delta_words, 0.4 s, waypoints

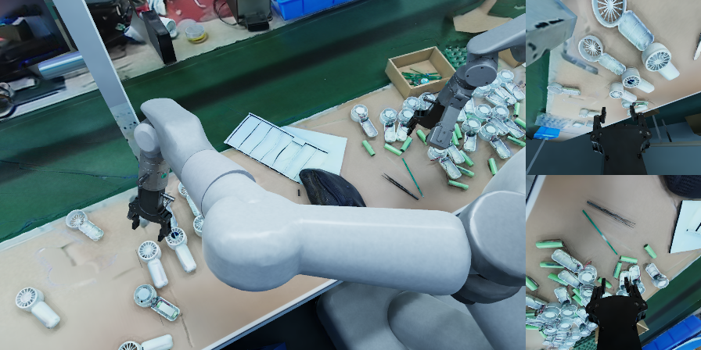R 414 837 624, -15 99 3, -93 -15 32, 44. L -253 794 335, -25 90 -36, 91 8 -41, 57. Camera 903, 0 86 51, 100 0 0

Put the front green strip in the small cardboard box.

R left 11 down 12 near 78 tipaway 1 ccw 26 tipright 7 open 1 L right 0 tipaway 0 open 1
